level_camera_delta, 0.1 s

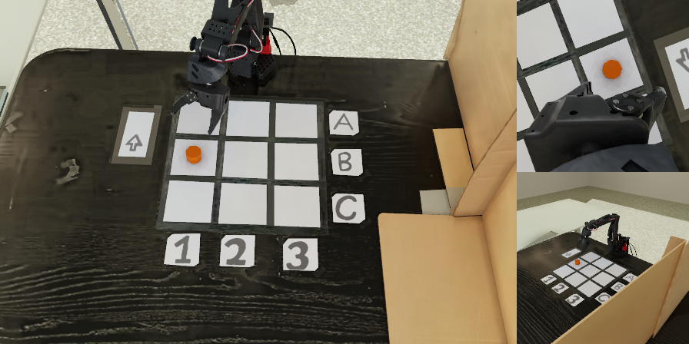R -81 712 539, -11 94 -33, -92 2 38, 68. Camera 795, 3 85 53, 100 -3 0

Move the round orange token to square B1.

done
